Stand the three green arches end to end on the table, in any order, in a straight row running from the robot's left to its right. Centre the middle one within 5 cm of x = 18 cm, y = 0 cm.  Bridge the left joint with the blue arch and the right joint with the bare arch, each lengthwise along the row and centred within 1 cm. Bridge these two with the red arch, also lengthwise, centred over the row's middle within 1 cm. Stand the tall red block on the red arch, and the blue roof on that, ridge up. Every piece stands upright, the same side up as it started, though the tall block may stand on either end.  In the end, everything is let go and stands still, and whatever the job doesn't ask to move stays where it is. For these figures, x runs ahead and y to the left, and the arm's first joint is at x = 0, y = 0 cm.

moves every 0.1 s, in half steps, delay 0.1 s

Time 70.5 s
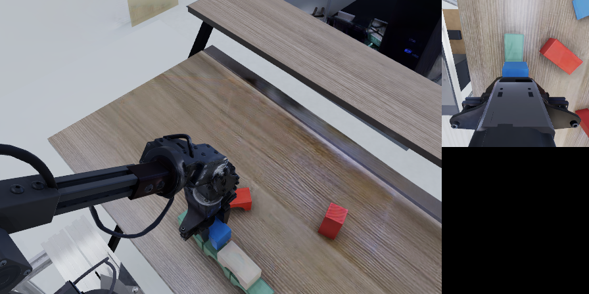C552 R499635314500600499429499429029

R495522495
R495524497
R495524497
R495518497
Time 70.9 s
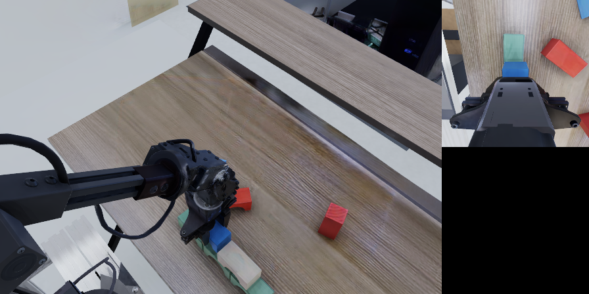C552 R499638314500600499429499429029

R495512495
R495510497
R495510497
R495510497
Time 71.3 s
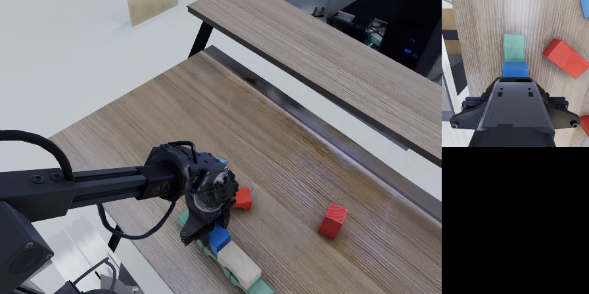C552 R499639313500600498429499429029

R495508497
R496506499
hold
hold
